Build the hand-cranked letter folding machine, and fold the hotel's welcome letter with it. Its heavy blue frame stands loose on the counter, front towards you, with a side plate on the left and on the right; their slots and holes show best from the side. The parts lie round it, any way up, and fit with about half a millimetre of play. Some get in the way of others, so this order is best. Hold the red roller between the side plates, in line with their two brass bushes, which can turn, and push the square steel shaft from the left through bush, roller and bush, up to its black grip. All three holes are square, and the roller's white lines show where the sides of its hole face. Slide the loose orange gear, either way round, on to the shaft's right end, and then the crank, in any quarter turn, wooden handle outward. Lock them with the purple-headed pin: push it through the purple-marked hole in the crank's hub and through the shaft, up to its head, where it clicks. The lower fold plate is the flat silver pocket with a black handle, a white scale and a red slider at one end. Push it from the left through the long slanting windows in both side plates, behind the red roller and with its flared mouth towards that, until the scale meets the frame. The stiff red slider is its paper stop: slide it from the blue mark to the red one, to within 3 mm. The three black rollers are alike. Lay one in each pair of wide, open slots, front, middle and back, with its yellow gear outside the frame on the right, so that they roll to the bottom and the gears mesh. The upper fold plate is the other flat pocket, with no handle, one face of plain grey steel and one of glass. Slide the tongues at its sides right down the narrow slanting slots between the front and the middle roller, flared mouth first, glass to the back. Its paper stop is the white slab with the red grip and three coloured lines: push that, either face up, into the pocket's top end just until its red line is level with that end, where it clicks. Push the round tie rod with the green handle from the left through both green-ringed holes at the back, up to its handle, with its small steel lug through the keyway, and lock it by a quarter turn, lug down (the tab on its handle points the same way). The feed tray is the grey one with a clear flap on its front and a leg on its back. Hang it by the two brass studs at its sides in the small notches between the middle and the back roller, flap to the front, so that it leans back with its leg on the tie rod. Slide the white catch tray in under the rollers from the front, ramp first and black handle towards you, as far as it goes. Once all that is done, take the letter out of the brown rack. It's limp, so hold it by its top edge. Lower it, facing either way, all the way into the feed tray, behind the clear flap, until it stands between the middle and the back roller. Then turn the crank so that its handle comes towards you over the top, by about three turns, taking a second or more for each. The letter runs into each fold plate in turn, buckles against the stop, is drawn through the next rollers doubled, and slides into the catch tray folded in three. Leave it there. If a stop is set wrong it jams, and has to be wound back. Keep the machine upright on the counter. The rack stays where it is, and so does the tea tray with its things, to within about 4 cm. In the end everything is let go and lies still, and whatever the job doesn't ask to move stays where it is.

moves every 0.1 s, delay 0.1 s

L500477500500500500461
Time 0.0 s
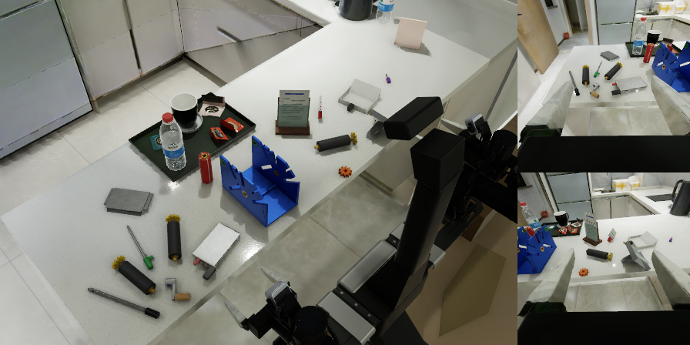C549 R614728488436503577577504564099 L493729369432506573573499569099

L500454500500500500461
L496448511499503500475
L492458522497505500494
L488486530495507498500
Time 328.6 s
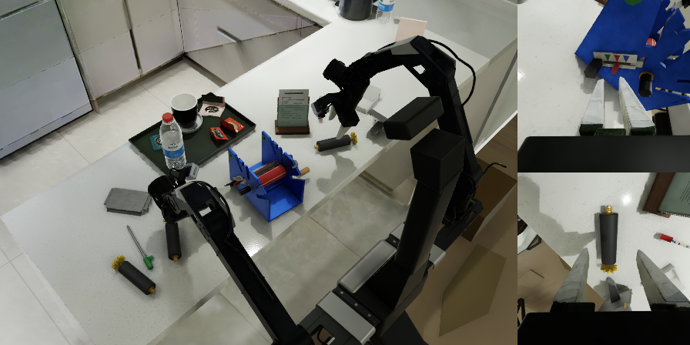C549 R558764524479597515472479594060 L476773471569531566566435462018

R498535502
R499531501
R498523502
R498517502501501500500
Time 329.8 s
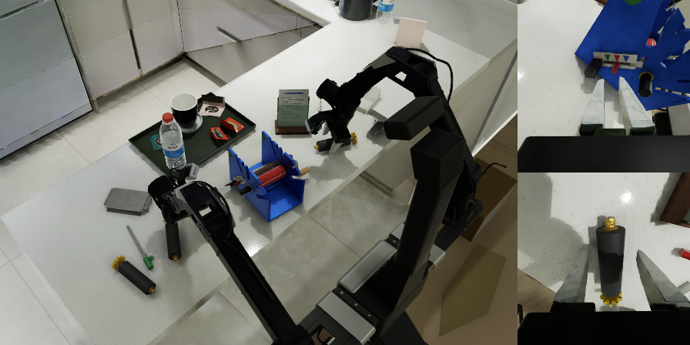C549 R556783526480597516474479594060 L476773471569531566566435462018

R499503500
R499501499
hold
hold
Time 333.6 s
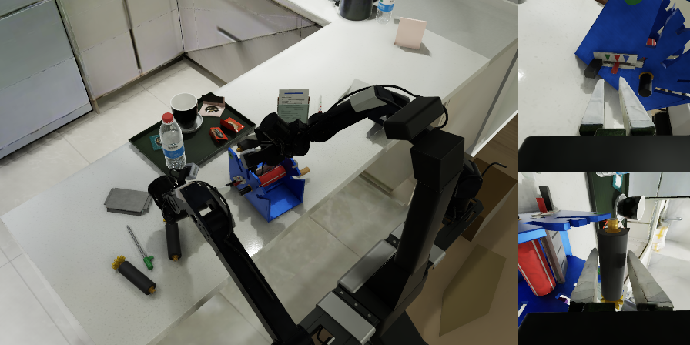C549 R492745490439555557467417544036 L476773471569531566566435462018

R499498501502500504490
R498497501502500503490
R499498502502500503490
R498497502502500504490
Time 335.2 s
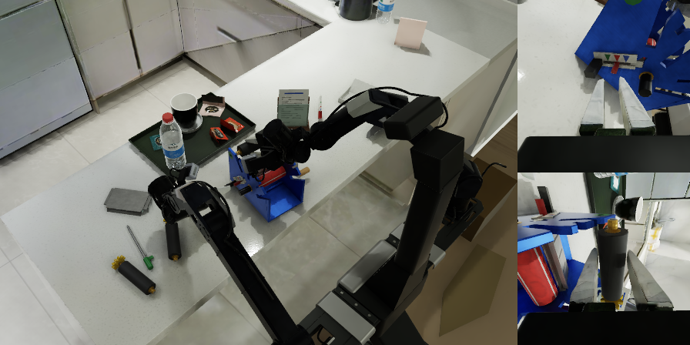C549 R492748490437550559470414541036 L476773471569531566566435462018

hold
hold
R500507500501500499490
R499514500
R500519500
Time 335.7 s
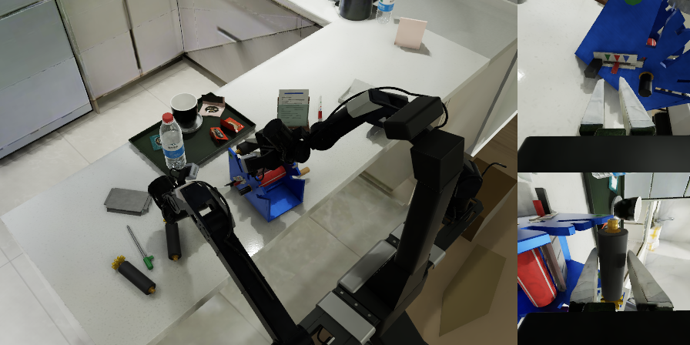C549 R492748490436549559472413541036 L476773471569531566566435462018

R502523500
R503520497
R503515496
R504511496
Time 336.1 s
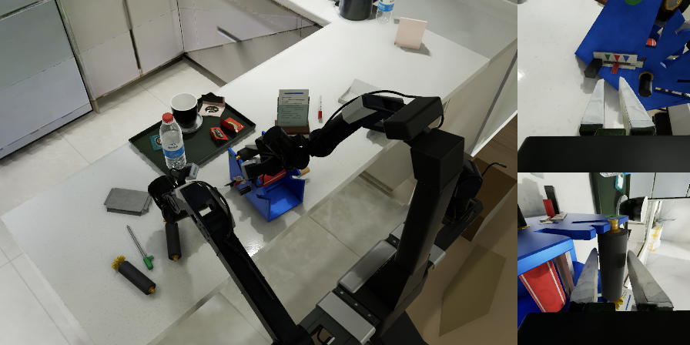C549 R492754490437550559471414541036 L476773471569531566566435462018

R503507496
R503508496
R503508496
R503509495
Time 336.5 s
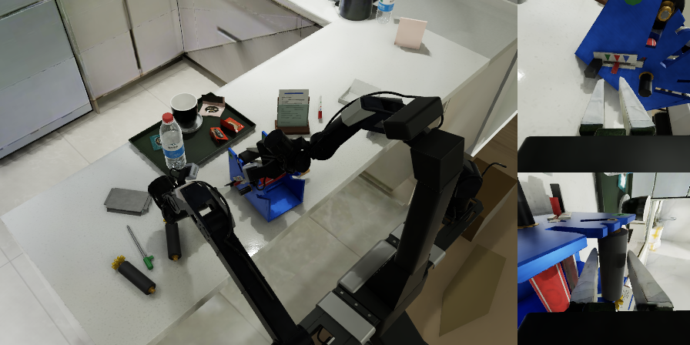C549 R493756489437549560471413541036 L476773471569531566566435462018

R503510494
R503509495
R503509495
R503508495
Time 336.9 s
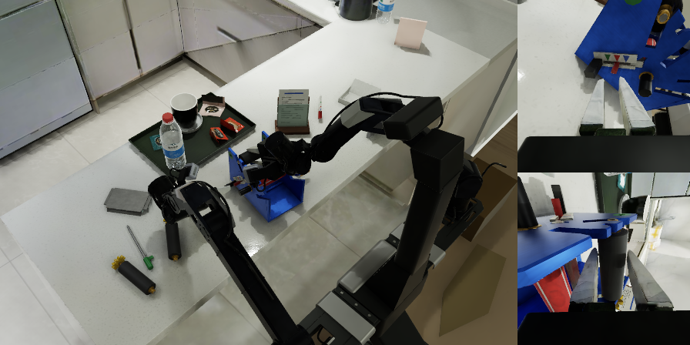C549 R493756489436548560473413541036 L476773471569531566566435462018

R503508495
R503508496
R503508495
R502507496
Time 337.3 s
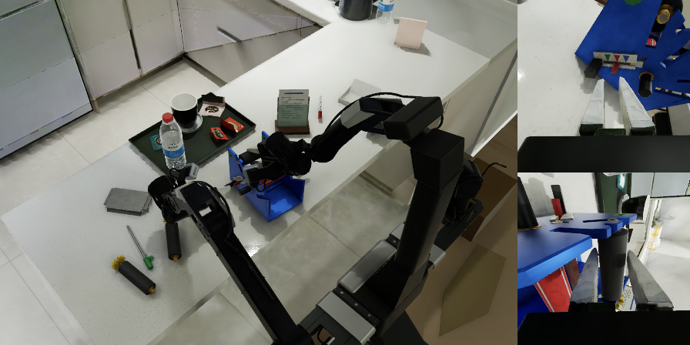C549 R493757489436548560473413541036 L476773471569531566566435462018

R502505496
hold
R498495504
R498495504
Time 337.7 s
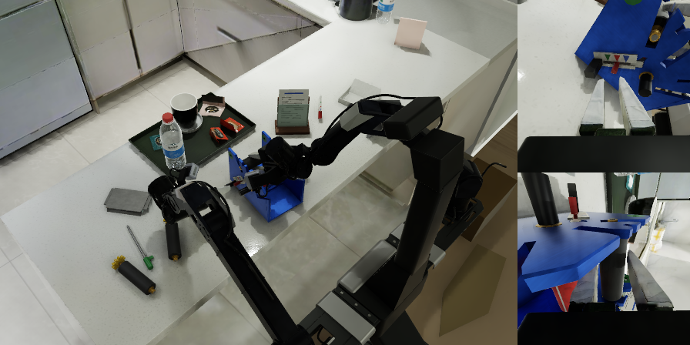C549 R494760487437551559468414541036 L476773471569531566566435462018

R498495502
R499496501
R499497501
R499498501
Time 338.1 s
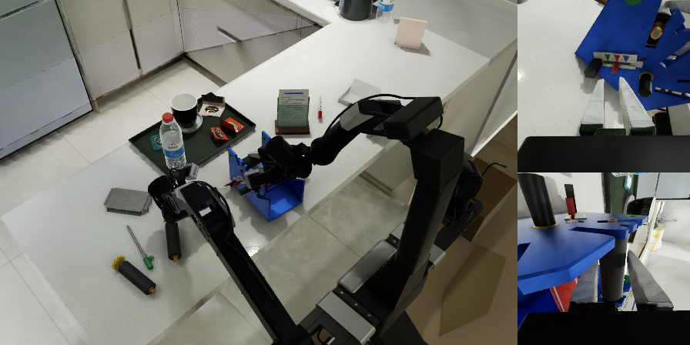C549 R494759487437550559469414541036 L476773471569531566566435462018

hold
hold
hold
hold
R500500500500500500522
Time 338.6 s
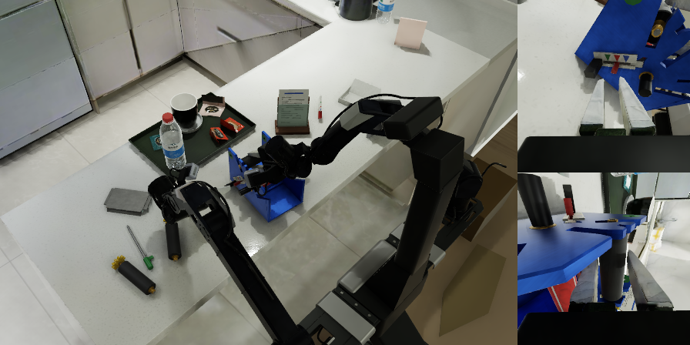C549 R494759487437550559470414541036 L476773471569531566566435462018

R500500500500500500522
R501501500500500500514
R501505499
R501506499
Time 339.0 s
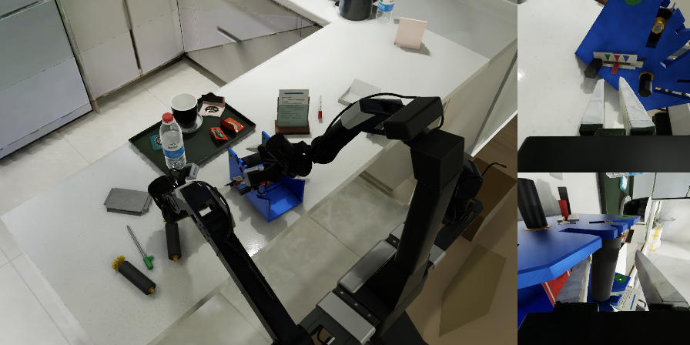C549 R493757487436549559471413541056 L476773471569531566566435462018

R501505500
R501505500
R509499492
R515492487
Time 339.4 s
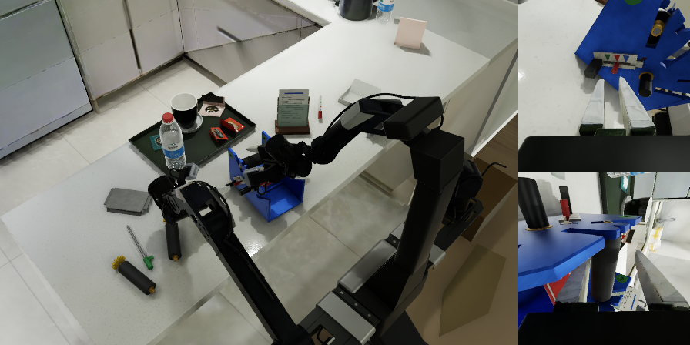C549 R494757487436549559472413541056 L476773471569531566566435462018

R517489486
R510492492
R508494493
R510498493
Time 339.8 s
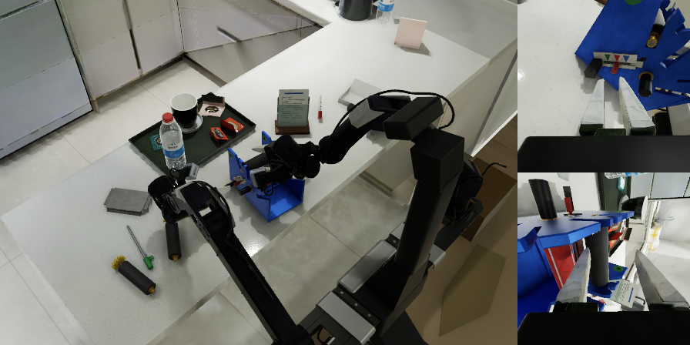C549 R498752483436548560473413541056 L476773471569531566566435462018

R510500492
R508501492
R507499493
R507500494
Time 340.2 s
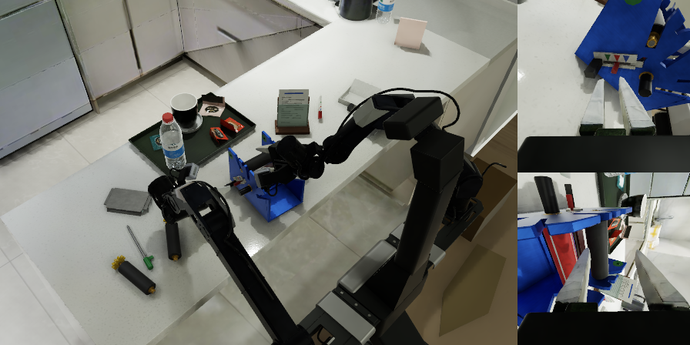C549 R500751481436548560473413541056 L476773471569531566566435462018

R508501493
R508500493
R506502495
R503503497
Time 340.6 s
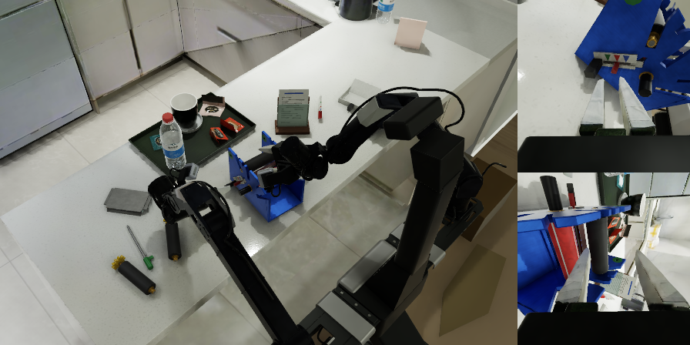C549 R502750480436548560473413541056 L476773471569531566566435462018

R502504499
R502505499
R502505499
R502505499
R502504499
R501502499
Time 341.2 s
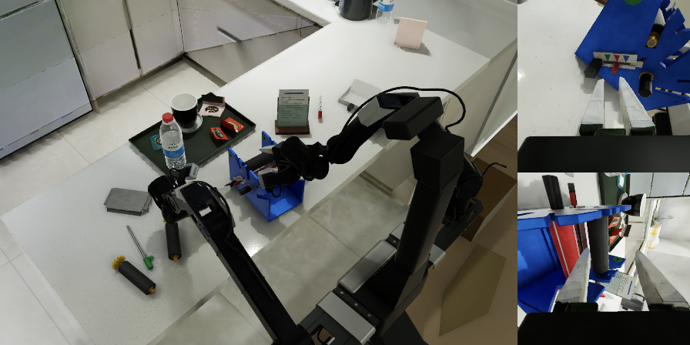C549 R503750479436549560472413541056 L476773471569531566566435462018

hold
hold
hold
hold
R512492496494499504540 L494499493496498506540
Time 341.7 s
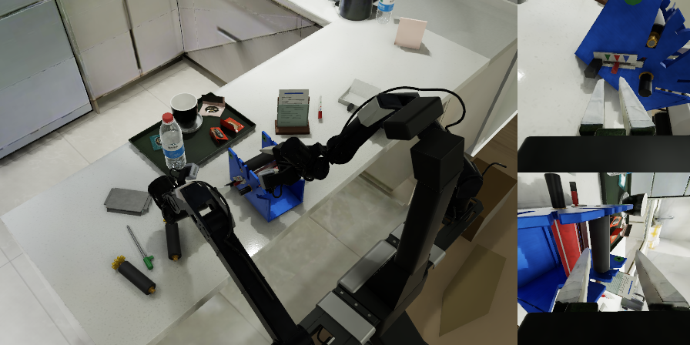C549 R503750479436549560471413541056 L476773471569531566566435462018

R524484492489499508540 L489497486492497511540
R522482495492499507527 L489493488494497508527
R521479494491499508508 L489492488494496508508
R525480492488498509500 L488496485491496511500
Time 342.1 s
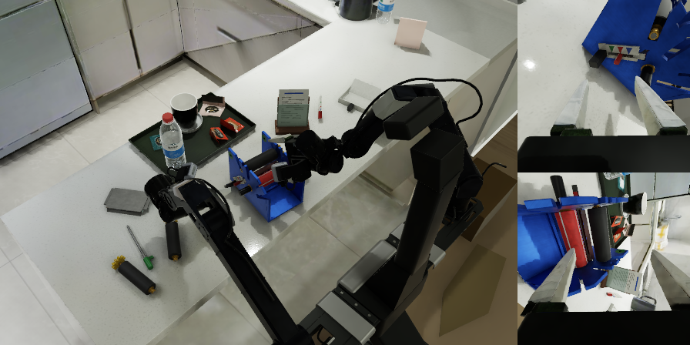C549 R511745476431550552480417553098 L472772467560545566576442470059

R523488494492498505500 L492497487493497508500
R523482495491499507500 L490494488494497509500
R526480492488499510500 L489496485491497511500
R522485495492499507500 L491495488493497508500
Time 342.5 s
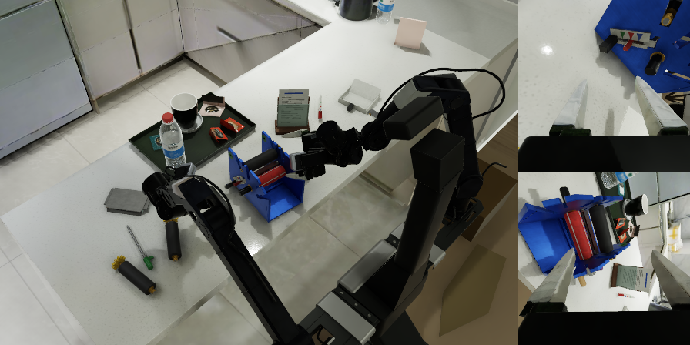C549 R521739473425551543486425565098 L467772461550561562584450481059

R522482494491499508500 L490494488494497508500
R526481492488498509500 L488496484491496511500
R522485495492498506500 L491496487493497508500
R522481495491499508500 L491493488494497508500
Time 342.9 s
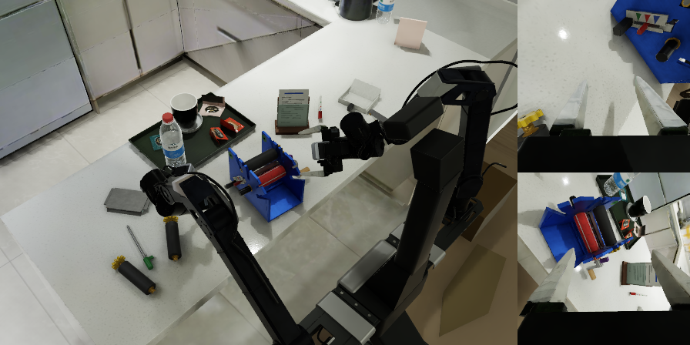C549 R529732470419547534492433574098 L463770457539572558591459489059

R526480493488499510500 L488495484491497511500
R523486495492499507500 L492496487493497508500
R522482494491499508500 L491494488494497509500
R525481492488498509500 L488496484491496511500
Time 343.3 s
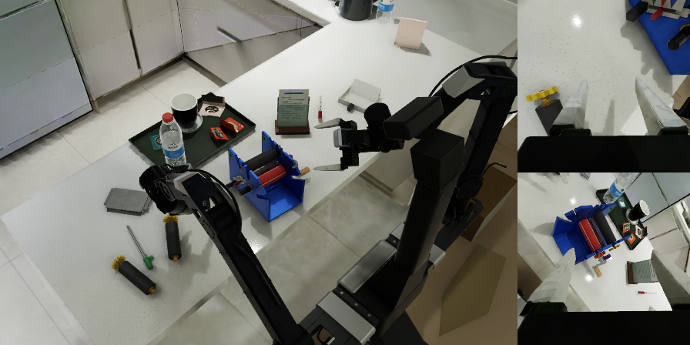C549 R537727468414543528498442582098 L460769452528581551595469496059

R522485494492499507500 L492496488494497508500
R523482495492499508500 L493494488494497508500
R526482492488498509500 L489496484491496511500
R522485494491499507500 L492496489493497508500
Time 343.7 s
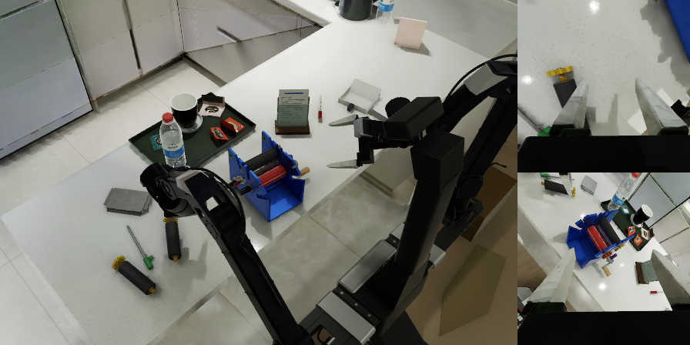C549 R545721465409537520502455589098 L455768446514589543599483504059

R511491498497500504500 L492494488493497509500
R502499499 L489494484490496512500
L490493483490496512500
L492494487492497510500
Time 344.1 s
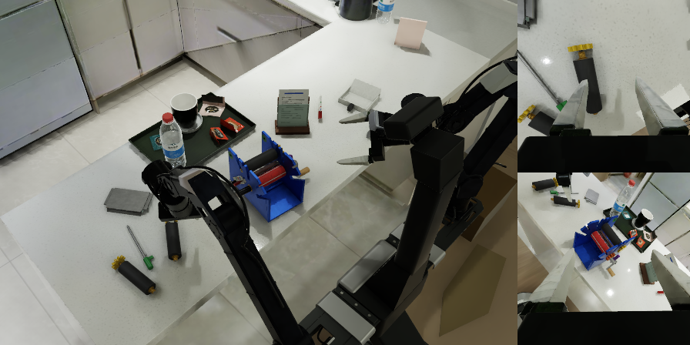C549 R550717464407533517503461592098 L449766439495595531599502511059

L494496489494498508500
L498498494496499504500
L498498496497499504500
L497497496497499505500
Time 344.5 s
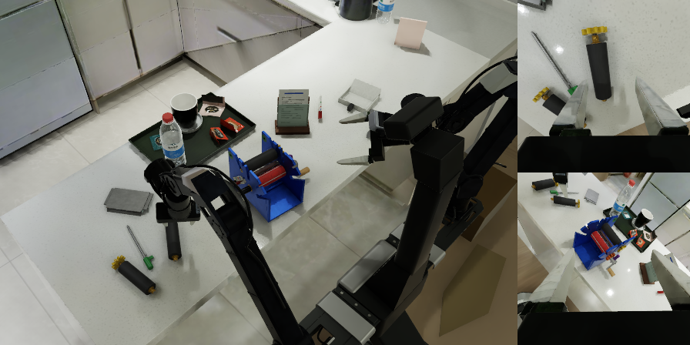C549 R550717464407533518503461592098 L446765435486596523598511514059

L497497495497499505500
L497497495497499504500
L497497496497499504500
L497497496496499505500
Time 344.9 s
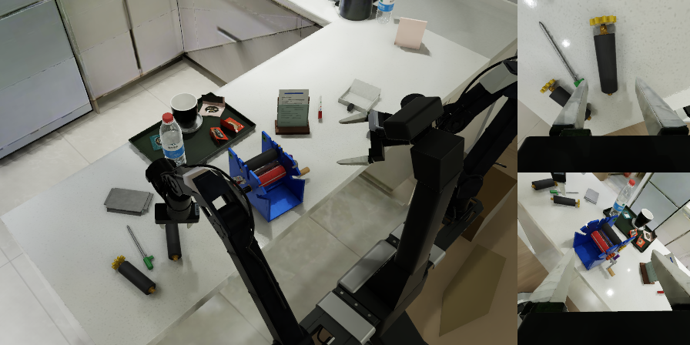C549 R550717464407533518503461592098 L445764433481596519598517515059

L499497498498499504500
L501498500
hold
hold
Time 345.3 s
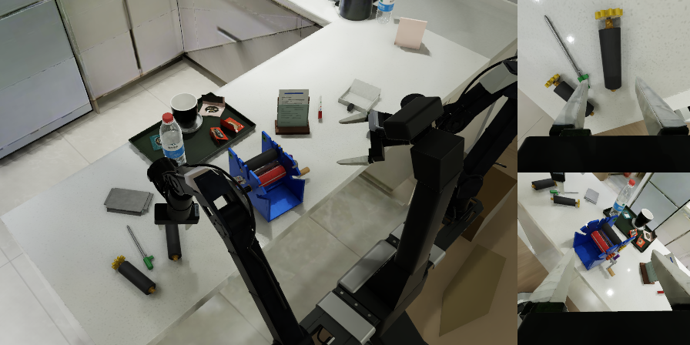C549 R550717464407533518503461592098 L444764431477596516597520515059

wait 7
L498515502500499500500
L496529503500497499500
L496535501499497499500
L497533499498498498500
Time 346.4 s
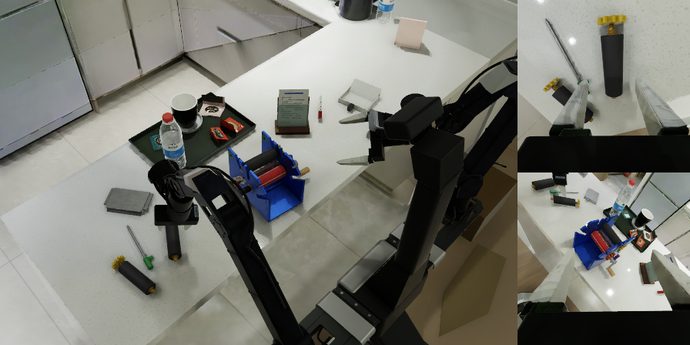C549 R550717464407533518503461592098 L443769433476595517596521518059

L496525500
L496519501499498500500
L496515500
L497511499
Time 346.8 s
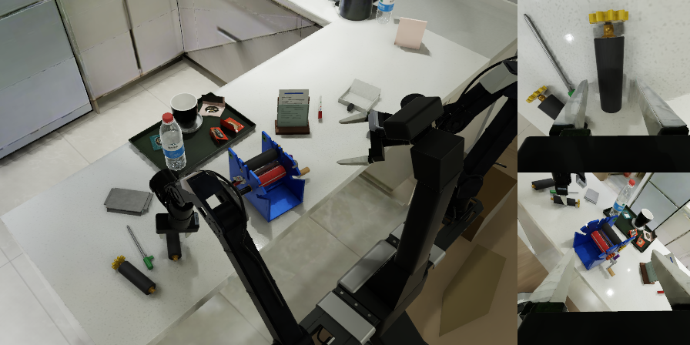C549 R550717464407533518503461592098 L442778434476596516596521519059

L498510499
L497510499
L497510499
L497510499
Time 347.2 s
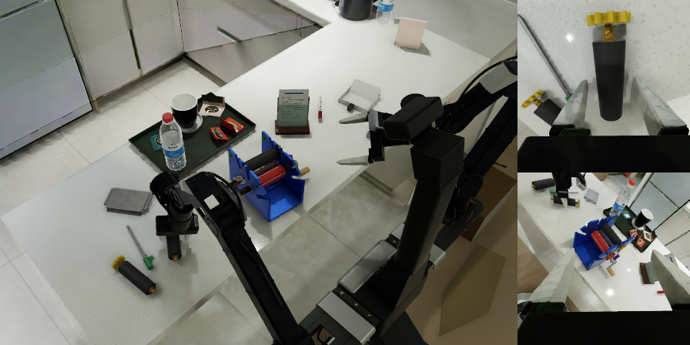C549 R550717464407533518503461592098 L441781434476596516596521520059

L497510499
L497508499
L497505498
L498502498
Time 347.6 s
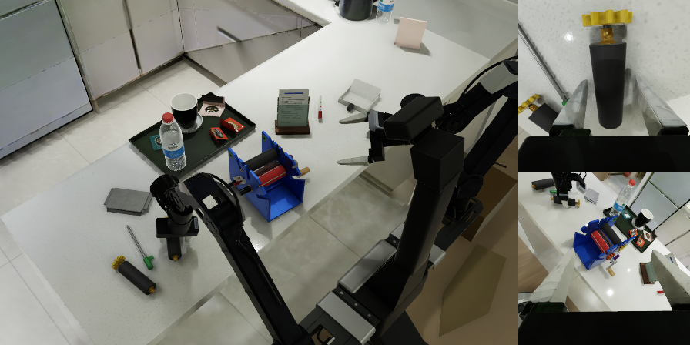C549 R550717464407533518503461592098 L441783435476596515596521520059

L498501498
L498501498
L498501498
L499501499
L500501499
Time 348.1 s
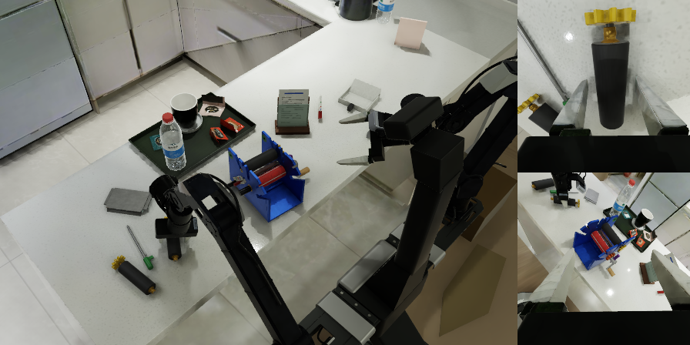C549 R550717464407533518503461592098 L440783434476596515596521520059

hold
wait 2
L499501500500500500462
L500501500500500500462
L500500500500500500477
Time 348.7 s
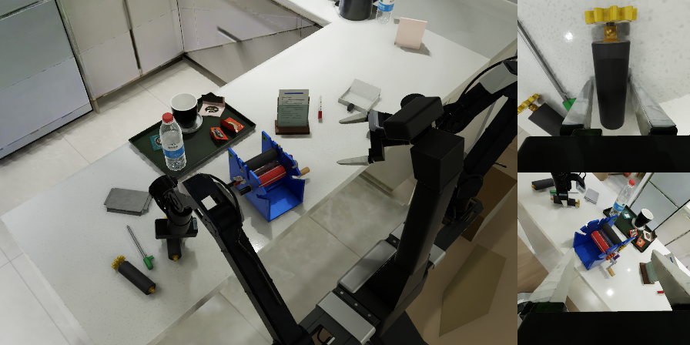C549 R550717464407533518503461592098 L440784434476596515596521520041

L500500500500500500487
L500500500500500500487
L500500500500500500487
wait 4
L500478500
L500456500
L497438503503504503490
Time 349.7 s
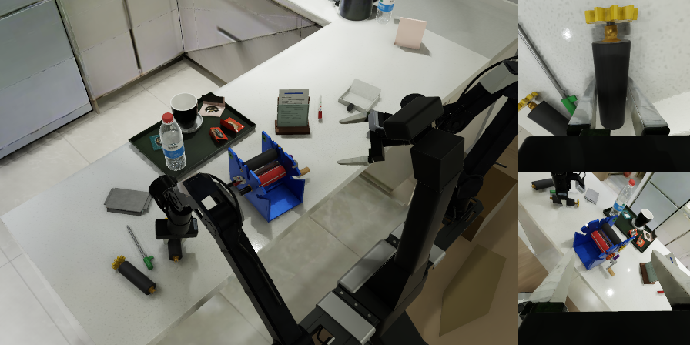C549 R550717464407533518503461592098 L442781431480597510597518519036

L493428510506507506490
L500432512506510507490
L507439513505513507490
L518457519505514506490
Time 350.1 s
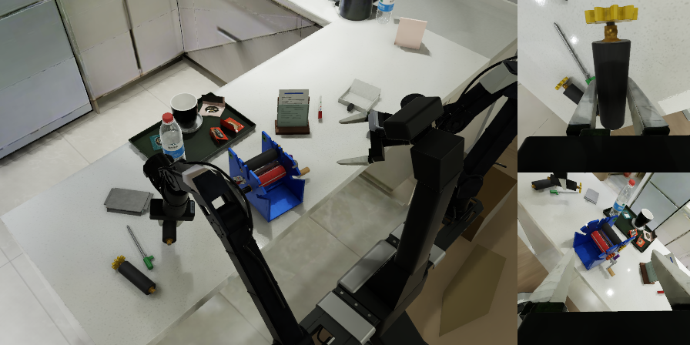C549 R550717464407533518503461592098 L442758434475595517597524506036

L526471526505513506490
L528482526504512505490
L530486525503513505490
L528485525503512506490
